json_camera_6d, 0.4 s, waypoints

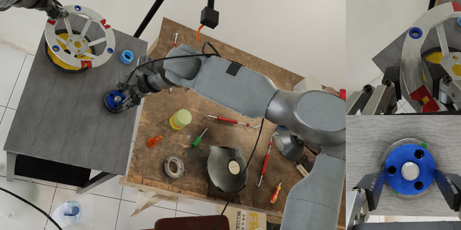R -173 -48 998, -65 25 72, 9 -91 40, 62. L -311 -293 883, 6 -11 99, 62 78 4, 25. Camera 926, 44 -32 -84
{"right": {"position": [-0.173, -0.048, 0.998], "rotation": [-0.759, -0.323, -0.566, 0.091, -0.912, 0.399], "gripper": 0.062}, "left": {"position": [-0.311, -0.293, 0.883], "rotation": [0.781, -0.613, -0.116, 0.621, 0.783, 0.044], "gripper": 0.025}}

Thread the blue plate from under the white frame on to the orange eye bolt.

{"right": {"position": [-0.165, -0.055, 0.981], "rotation": [-0.758, -0.323, -0.567, 0.090, -0.912, 0.399], "gripper": 0.021}, "left": {"position": [-0.311, -0.293, 0.883], "rotation": [0.781, -0.614, -0.114, 0.621, 0.782, 0.045], "gripper": 0.000}}
